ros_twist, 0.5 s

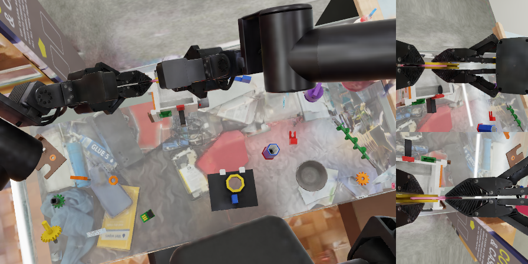R 461 9 143, 30 48 -82, 95 -6 31, 12. L 455 71 170, 19 -70 -68, -94 6 -32, 3. Camera 167 23 961, 20 -5 -98, -24 -97 0

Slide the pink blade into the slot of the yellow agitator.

right_twist: {linear: {x: 0.000, y: 0.001, z: 0.000}, angular: {x: 0.00, y: 0.00, z: 0.00}}
right_gripper: {position: 0.000}
left_twist: {linear: {x: -0.001, y: -0.026, z: -0.001}, angular: {x: 0.00, y: 0.00, z: 0.00}}
left_gripper: {position: 0.000}
